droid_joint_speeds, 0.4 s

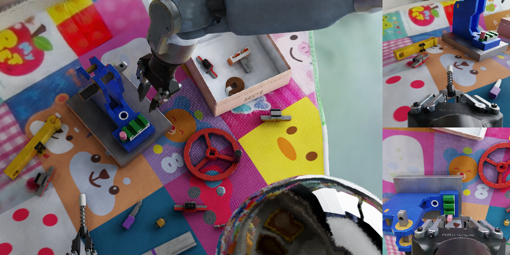R joints -130 -63 88 92 -128 25 47, 482 -6 161, 0 32 -95, -96 -27 -9, 29. L joints 9 -17 99 -124 -49 -31 -53, 322 211 24, 83 -25 -49, -29 -96 0, 14. Camera 33 93 1113, 35 -15 -92, -40 -92 0

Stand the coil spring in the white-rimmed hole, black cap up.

[0.27, 0.44, -0.06, 0.25, -0.08, -0.12, 0.09, 0.72, 0.02, 0.35, -0.24, 0.05, 0.13, 0.02, 0.76, 1.00]
